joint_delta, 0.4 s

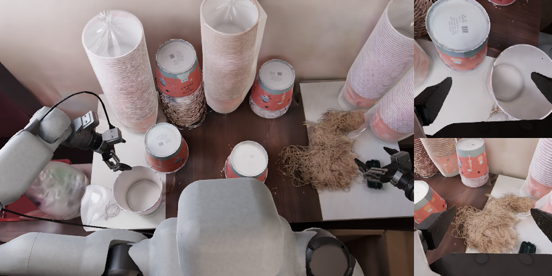R joints -130 53 109 120 50 -34 -54, 295 -460 291, 75 29 -59, 34 -94 -3, 100. L joints 88 18 -38 -107 -55 19 60, 353 283 201, -2 -48 -88, -95 -26 16, 100. Camera -45 26 1333, 37 0 -93, -4 -100 -1

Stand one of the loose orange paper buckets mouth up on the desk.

L497517508501495500505500
